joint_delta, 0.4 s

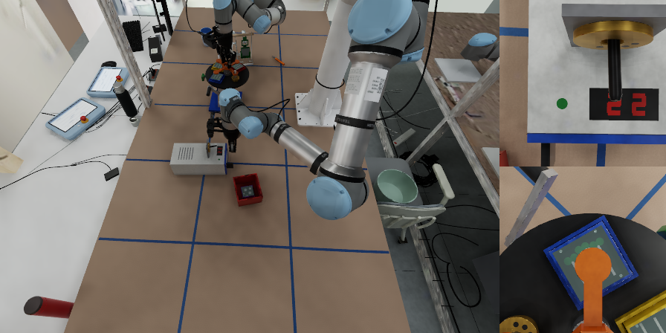R joints 42 -32 92 -114 117 15, 519 -39 257, 0 0 -100, 68 -73 0, 44. L joints -49 -100 -109 -96 -123 -54, 461 409 125, 0 0 -100, 4 -100 0, 0. Camera 377 1107 1048, 1 -55 -83, -100 -3 1

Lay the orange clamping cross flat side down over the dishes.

R497495495509499502460 L500500500500500500499
